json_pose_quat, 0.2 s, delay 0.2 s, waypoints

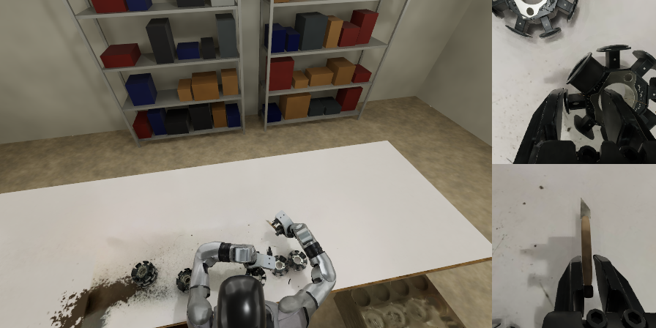R 374 -154 57, 47 44 -77, 66 -75 -3, 12. L 193 -46 53, -8 -22 -97, -98 20 3, 31. Camera -101 -18 992, 70 0 -72, -2 -100 -2
{"right": {"position": [0.374, -0.154, 0.057], "rotation": [0.133, -0.882, -0.324, -0.314], "gripper": 0.012}, "left": {"position": [0.193, -0.046, 0.053], "rotation": [0.099, 0.629, -0.769, 0.060], "gripper": 0.031}}

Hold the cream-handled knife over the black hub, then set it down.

{"right": {"position": [0.380, -0.162, 0.017], "rotation": [0.123, -0.886, -0.318, -0.314], "gripper": 0.000}, "left": {"position": [0.199, -0.053, 0.021], "rotation": [0.095, 0.629, -0.768, 0.072], "gripper": 0.017}}
